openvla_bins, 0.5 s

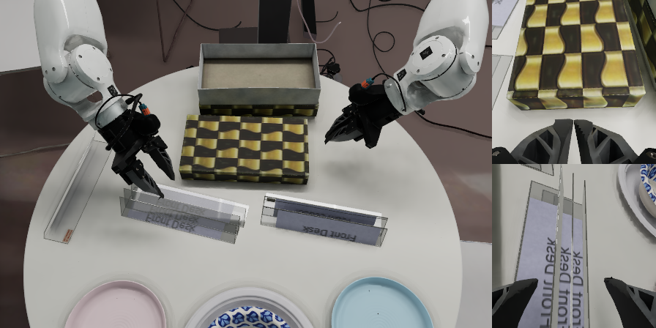R -162 41 806, 52 77 38, -22 55 -81, 50. L 179 -58 867, -63 43 64, 4 -82 58, 0. Camera 803, 0 -50 -87

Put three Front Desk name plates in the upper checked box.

151 164 144 129 128 128 161 128 128 128 128 128 128 0
